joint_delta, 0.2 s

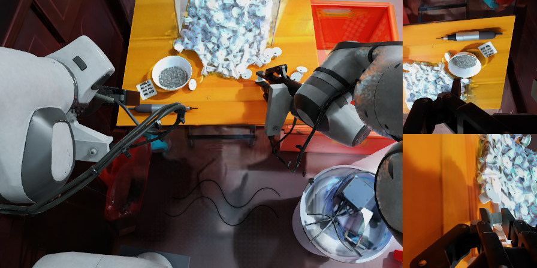R joints -24 18 33 -135 128 145 -50, 581 -25 30, 63 63 -45, 57 2 82, 23. L joints 4 -63 8 -162 4 127 5, 346 273 276, 46 1 -89, -2 100 1, 88. Camera 73 -1 810, 37 14 -92, 16 -98 -9

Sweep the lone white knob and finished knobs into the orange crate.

R499494503496498501504477 L500500500500500500500501
